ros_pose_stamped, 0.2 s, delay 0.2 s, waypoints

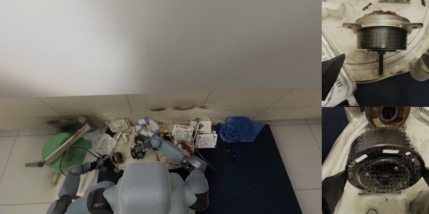R 310 160 104, -14 65 -74, 95 30 8, 93. L 259 377 91, 33 -68 -65, -91 -41 -4, 98. Camera 32 -42 1548, 45 -3 -89, -4 -100 1
right_pose: {position: {x: 0.3103, y: 0.1597, z: 0.1040}, orientation: {x: -0.540, y: -0.762, z: -0.241, w: 0.264}}
right_gripper: {position: 0.0925}
left_pose: {position: {x: 0.2591, y: 0.3775, z: 0.0914}, orientation: {x: 0.757, y: -0.501, z: 0.361, w: 0.212}}
left_gripper: {position: 0.0984}

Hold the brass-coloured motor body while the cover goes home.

right_pose: {position: {x: 0.3116, y: 0.1599, z: 0.1003}, orientation: {x: -0.539, y: -0.769, z: -0.231, w: 0.255}}
right_gripper: {position: 0.0799}
left_pose: {position: {x: 0.2594, y: 0.3749, z: 0.0824}, orientation: {x: 0.754, y: -0.513, z: 0.362, w: 0.193}}
left_gripper: {position: 0.1013}
